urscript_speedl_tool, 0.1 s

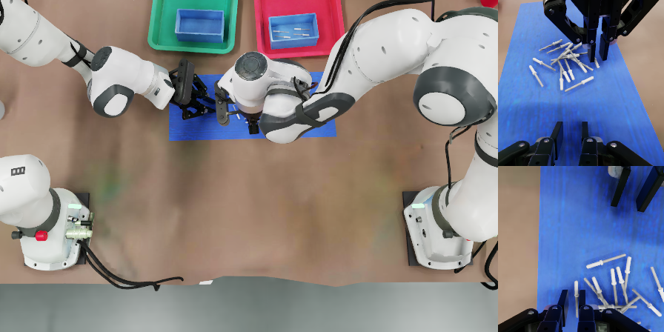R -6 1235 423, 0 100 0, -11 0 99, 16. L -126 1240 471, 69 72 -8, -11 0 -99, 24. Camera 1257, -1 97 23, 100 1 0

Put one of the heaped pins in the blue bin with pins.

speedl(in_tool([0.002, 0.000, 0.011, 0.00, 0.00, 0.00]), a=5) # right
rq_move(208) # right
speedl(in_tool([0.000, 0.000, 0.000, 0.00, 0.00, 0.00]), a=5) # left
rq_move(184) # left
